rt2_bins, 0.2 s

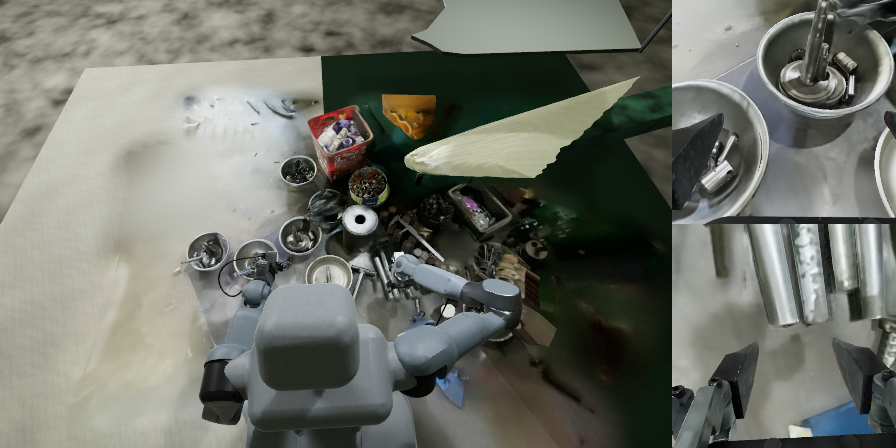R 365 -308 106, 0 1 -100, 5 -100 -1, 53. L 533 200 207, 79 -15 -60, -18 -98 1, 101. Camera -80 -45 1510, 50 -1 -87, -6 -100 -2

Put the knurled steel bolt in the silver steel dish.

0 123 116 125 129 133 129 121 128 128 128 128 128 128 0
